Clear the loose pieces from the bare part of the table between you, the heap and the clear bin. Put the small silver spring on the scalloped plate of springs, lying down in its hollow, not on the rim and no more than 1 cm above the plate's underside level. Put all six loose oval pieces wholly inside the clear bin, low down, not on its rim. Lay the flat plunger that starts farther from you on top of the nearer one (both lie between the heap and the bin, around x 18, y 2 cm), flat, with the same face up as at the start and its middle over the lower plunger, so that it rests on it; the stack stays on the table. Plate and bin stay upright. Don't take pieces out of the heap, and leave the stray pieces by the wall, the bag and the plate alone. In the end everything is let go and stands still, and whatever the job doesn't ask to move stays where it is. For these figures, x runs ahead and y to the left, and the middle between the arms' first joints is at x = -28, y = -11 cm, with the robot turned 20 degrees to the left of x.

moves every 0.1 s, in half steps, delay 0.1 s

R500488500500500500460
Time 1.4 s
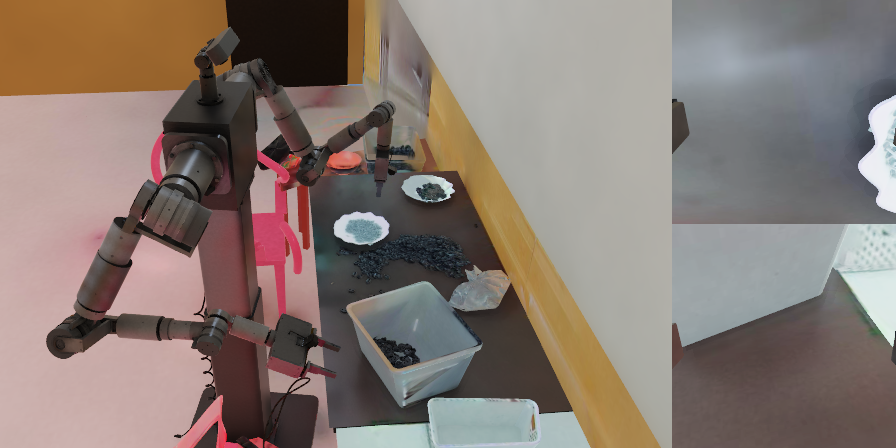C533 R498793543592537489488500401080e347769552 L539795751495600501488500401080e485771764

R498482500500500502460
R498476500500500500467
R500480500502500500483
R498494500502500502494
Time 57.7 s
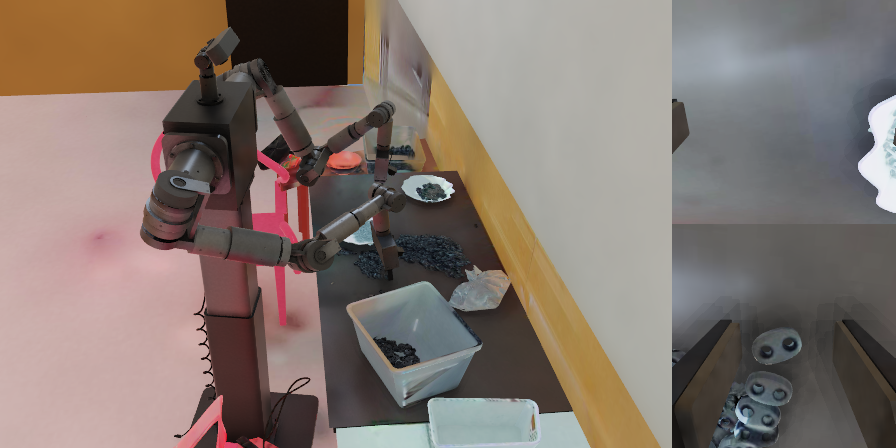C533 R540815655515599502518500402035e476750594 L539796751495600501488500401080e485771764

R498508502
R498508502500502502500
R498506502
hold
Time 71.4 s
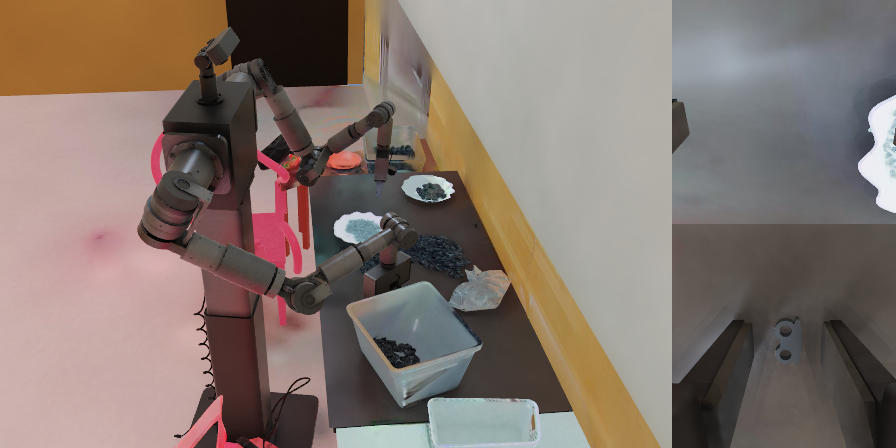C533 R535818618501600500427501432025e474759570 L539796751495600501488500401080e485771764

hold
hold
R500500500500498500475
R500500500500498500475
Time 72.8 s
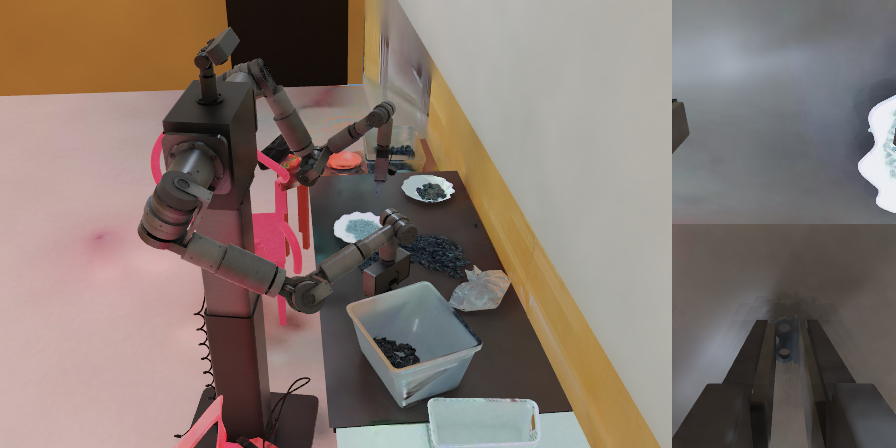C533 R535815618501600500428500431008e474759571 L539796751495600501488500401080e485771764

hold
R477500539500482500493e496504517
R429500608500448500493e486508550
R416498623500440500493e483508559
R456500564500472500493e492504531
R488500518
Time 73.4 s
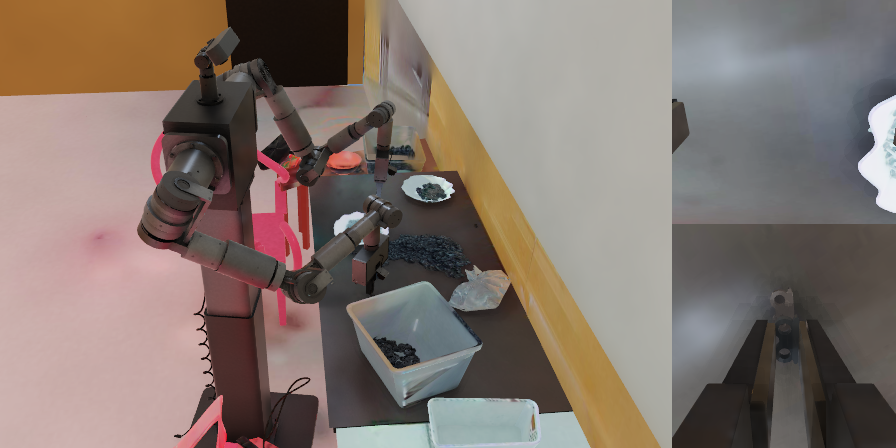C533 R523814636501600500452501412008e473760577 L539796751495600501488500401080e485771764

hold
hold
hold
R502502498 L500500500500500500460
R503502496500498500493 L500500500500500500460
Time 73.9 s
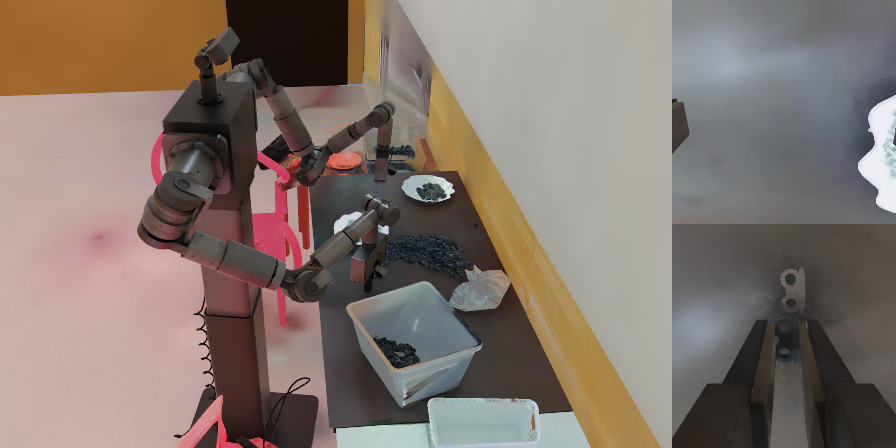C533 R523814636501600500452501412008e473760578 L539796751495600501488500401061e485771764

R504502498 L500500500500500500463
R504502498 L500500500500500500480
R503502496 L500500500500500500492
R503502496500498500493 Le502496520
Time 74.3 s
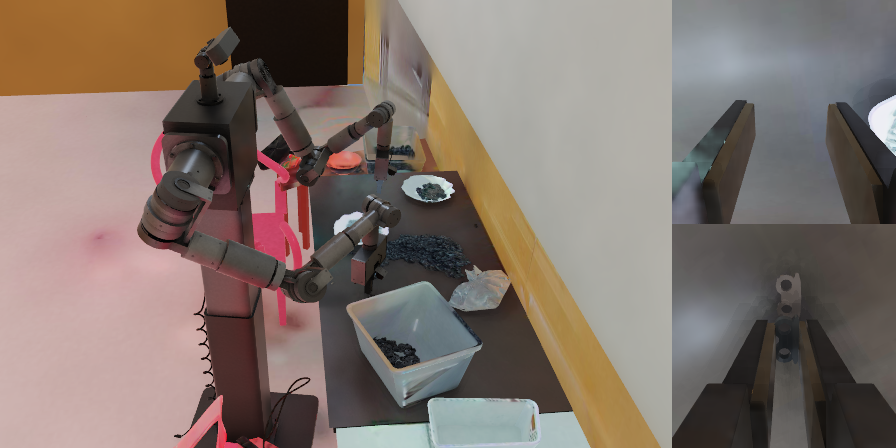C533 R524815635500600500452500412008e473760578 L539796751495600501488500401026e485771765

R504502498 Le503496524
R504502498 L501500506
R504502498500498500493
R504502498
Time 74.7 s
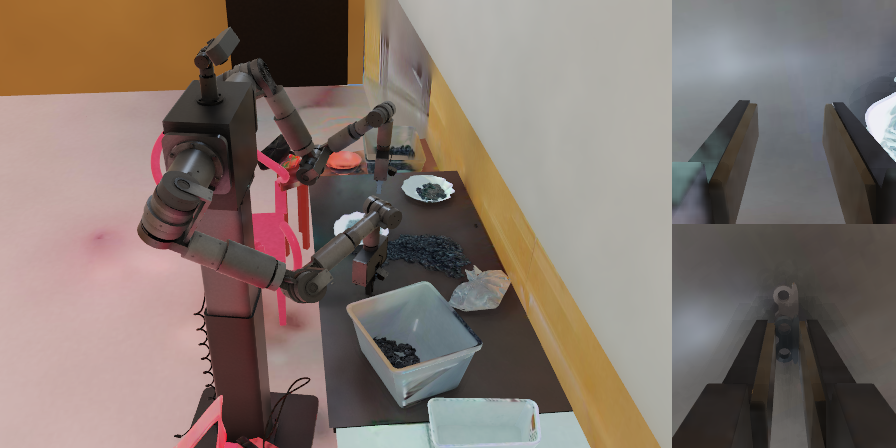C533 R524815635500600500453500411008e473760577 L539796750495600501488500401025e485770766

R504502498
R504502498500498500493e495504505 Le503496524
R503502496e493506507 Le503494526
L500500504
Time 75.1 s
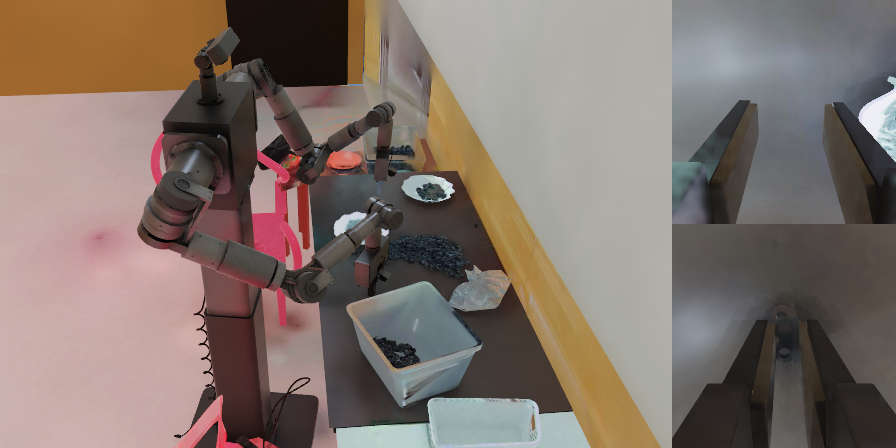C533 R526815633501600500454500411008e473760577 L539796750495600500488500401025e485770768

hold
hold
hold
hold
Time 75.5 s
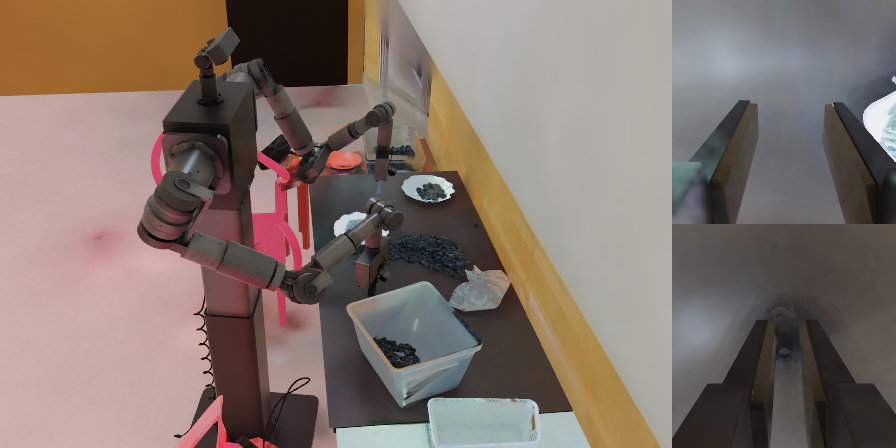C533 R526816633501600500454501411008e473760578 L539796750495600500488500401025e485770769

hold
hold
hold
hold
R502500500500498500514
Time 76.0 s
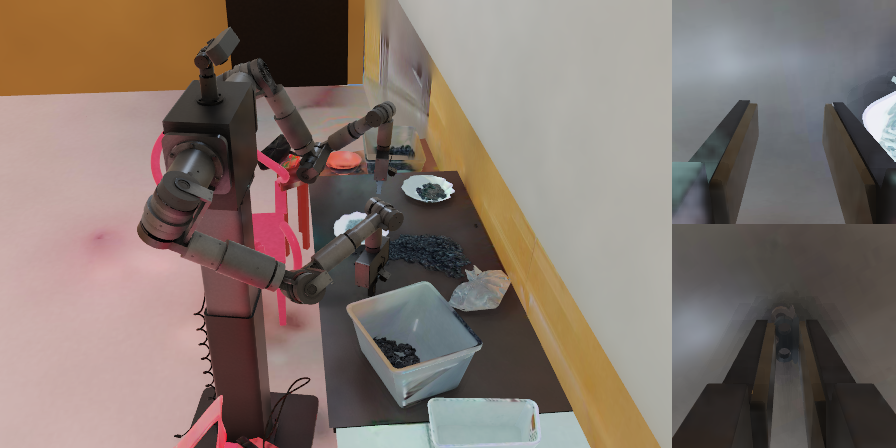C533 R526816633501600500454501411008e473760578 L539796750495600500488500401025e485770769

R502500500500498500513
hold
hold
hold
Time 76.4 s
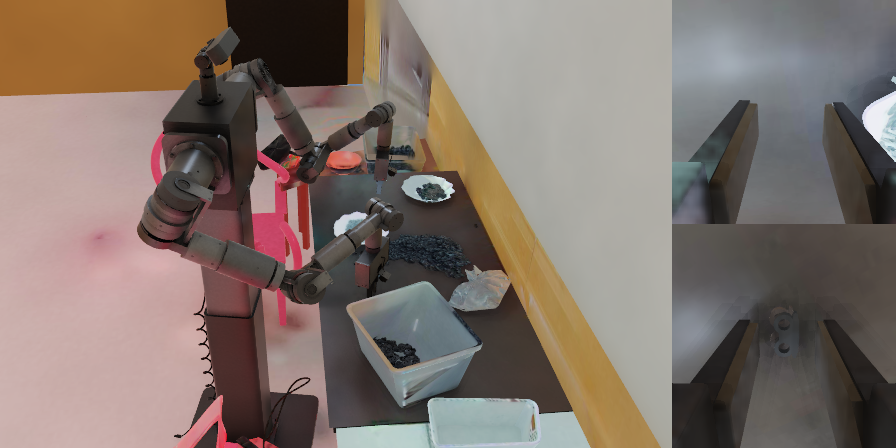C533 R526816633501600500455500411021e473760578 L539796750495600500488500401025e485770769

hold
R500488500
R500476500
R502482500
R502494502
hold
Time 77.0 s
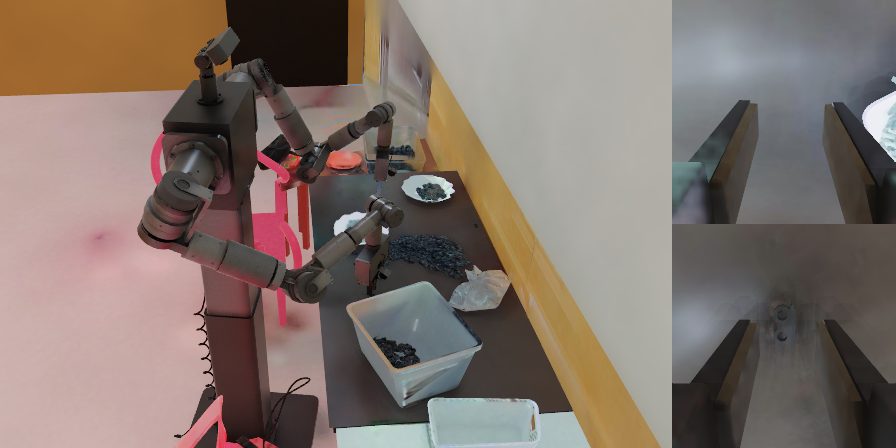C533 R526813633500600500455500411021e475758578 L539796750495600500488500401025e485770769

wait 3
R529466486e518478502
R576398464e549436508
R584380463e556424511
R547430486e531456506
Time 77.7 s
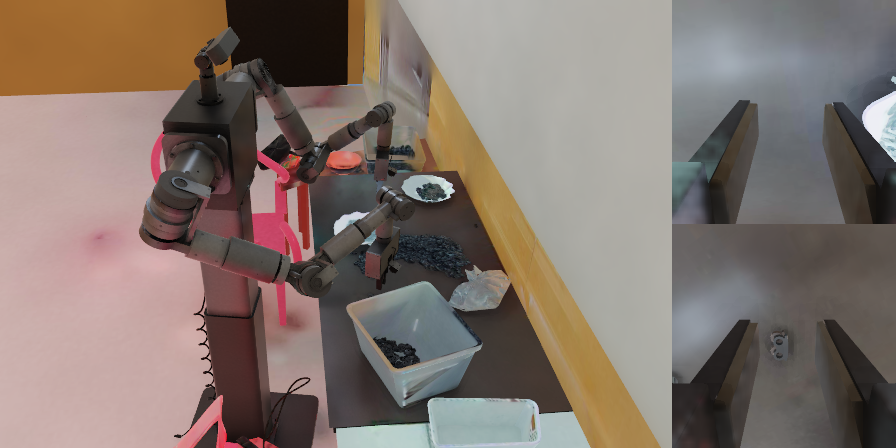C533 R537797628500600500455500411021e479752579 L539796750495600500488500401025e485770769

R512482501
hold
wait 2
L499502490500506500500e500500496
L497512456498522502500e502502482
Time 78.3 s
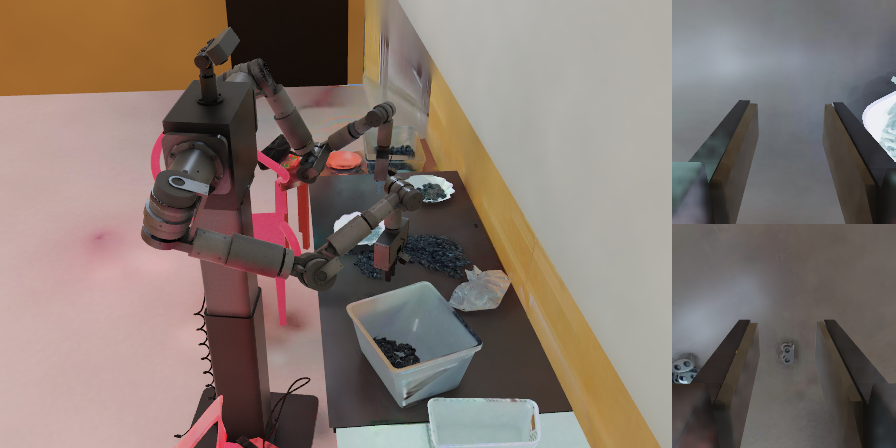C533 R538795628501600500455501411021e482748579 L539796749495600501486500401025e486770768

L493522412497544504500e506502463
L482528373497562504500e505504445
L470532340495578505500e505504429
L455532316493590505500e504500417
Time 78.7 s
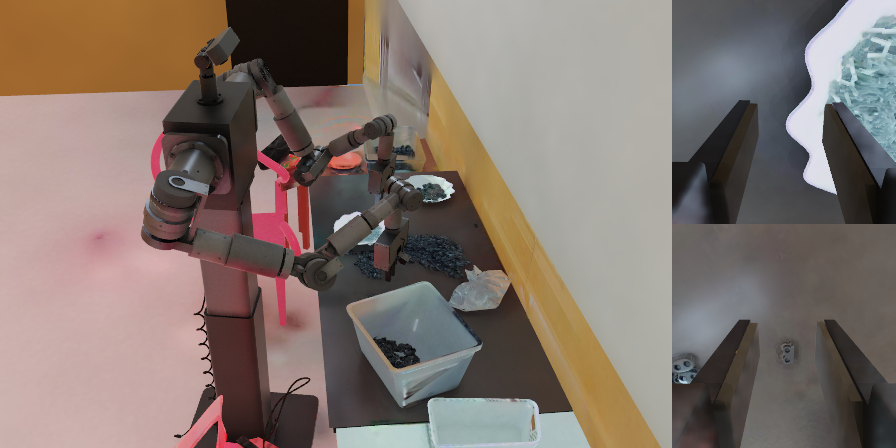C533 R538795628501600500455500411021e482748579 L536801725493600501444497417025e487770759

L437528300492598503500e501496407
L421520300494602499500e498494402
L407514304494602497500e494488400
L399506317494598497500e492484402
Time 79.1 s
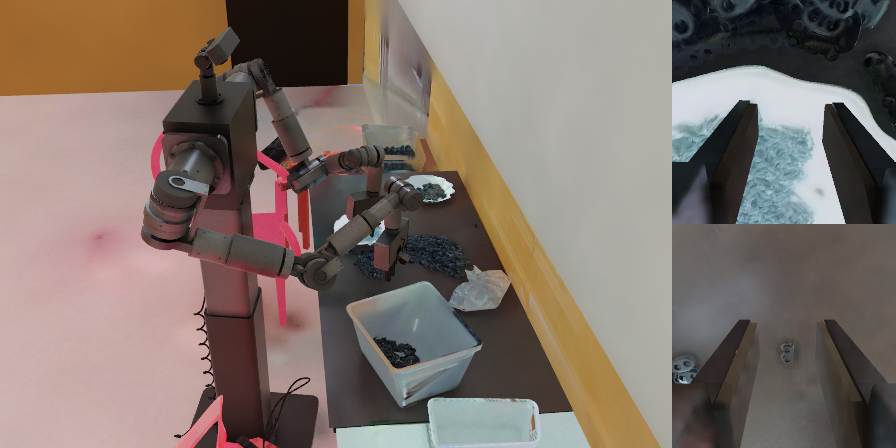C533 R538795628501600500455501411021e482748579 L520807684494600501403494478025e486768740

L398500341495592495500e489482411
L404496363495580495500e488480419
L418494391495566495500e488482433
L436494421497550494500e490486451
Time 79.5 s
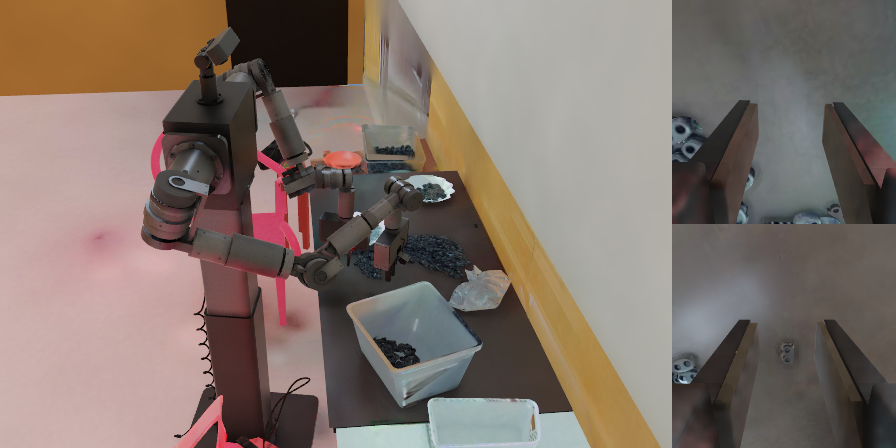C533 R538795628501600500455501411021e482748579 L501807655498600501408498539025e485765724

L462494456500528496500e494490470
L486496484500510498500e497496488
L498498496
hold
